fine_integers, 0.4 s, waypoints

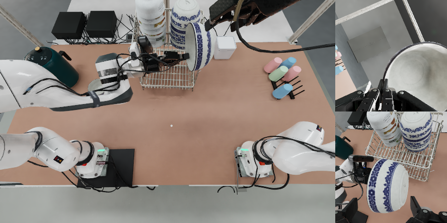R 277 -117 687, 38 42 -83, 33 -90 -30, 89. L 339 -53 523, 8 -98 17, -43 12 90, 4. Camera -55 18 936, 36 1 -93, -1 -100 -2
27719,-11708,68735,-26636,-3584,-6306,8884,33921,-5284,52253,13947,-2447,4236,400

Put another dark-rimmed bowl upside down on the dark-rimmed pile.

27726,-11707,68734,-26636,-3580,-6318,8960,34933,-7166,53199,13753,-2263,4131,0
